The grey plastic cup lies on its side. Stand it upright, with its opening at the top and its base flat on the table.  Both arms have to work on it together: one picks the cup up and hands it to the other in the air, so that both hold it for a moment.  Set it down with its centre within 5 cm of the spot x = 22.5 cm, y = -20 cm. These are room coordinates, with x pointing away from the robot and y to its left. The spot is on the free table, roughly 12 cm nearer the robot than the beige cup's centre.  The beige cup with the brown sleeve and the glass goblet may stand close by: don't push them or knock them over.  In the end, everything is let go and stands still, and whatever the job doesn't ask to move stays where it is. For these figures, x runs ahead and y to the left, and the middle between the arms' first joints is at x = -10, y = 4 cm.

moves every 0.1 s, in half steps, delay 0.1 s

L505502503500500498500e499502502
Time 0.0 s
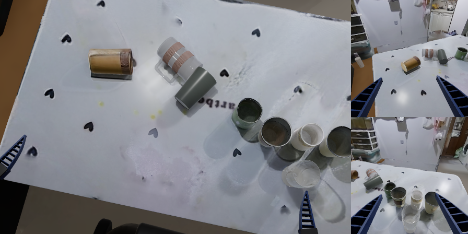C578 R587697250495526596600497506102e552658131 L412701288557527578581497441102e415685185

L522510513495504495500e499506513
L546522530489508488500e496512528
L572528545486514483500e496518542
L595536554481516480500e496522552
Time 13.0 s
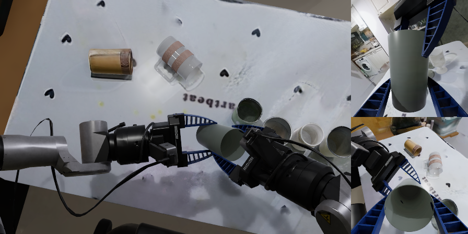C578 R533706278437562547561503579073e606668187 L530716283599504510508540409063e412671263

L500500500500500500523
L500500500500500500516
hold
hold
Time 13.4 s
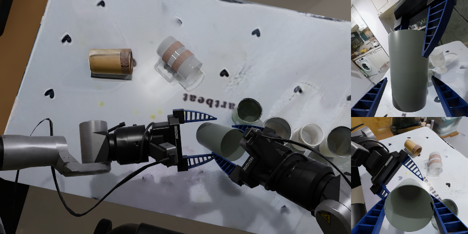C578 R533706278437562547561503579073e606668187 L530717283599504511508540409084e411671263

hold
hold
L485488497500500500517
L469474497500500500517
L450460495500500500511
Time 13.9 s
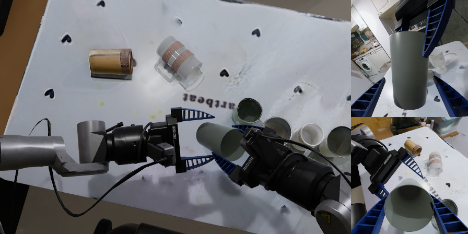C578 R533706278437562547561503579073e606668187 L528715283599504511508540409096e409669262

L441450493
L447456492
L457462494
L478478495
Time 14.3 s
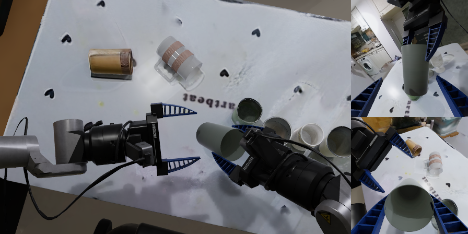C578 R533706278437562547561503579073e606668187 L517707282599504511508540409102e400661261

L495492497
L503498495
L501498498
hold
L501498498
L501498498
L501498498
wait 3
R511526495492502494490e503498505
R547590481474508477490e508490519
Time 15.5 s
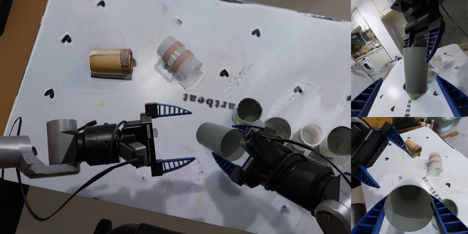C578 R533708278438564546562504578073e607667188 L515705282599504511508540409102e398659260

R599656458455514455490e516480533
R642676442447520443490e519472539
R654644439456520443490e518472535
R617588454472514459490e512480524
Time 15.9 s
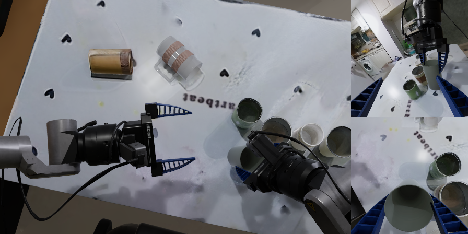C578 R555736269467590529572504569073e609664192 L515705281599504511508540409102e398659260

R553534479488506482490e505490511
R513508495497502495490
R502500501
hold
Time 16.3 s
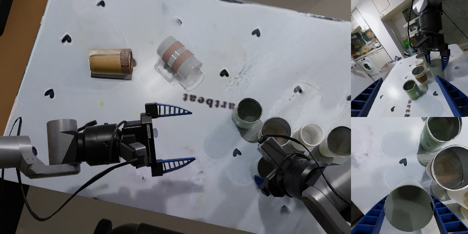C578 R566743265480595523576500565073e610662195 L515705281599504511508540409102e398659260

hold
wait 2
R498504499
R498506499
R500508500
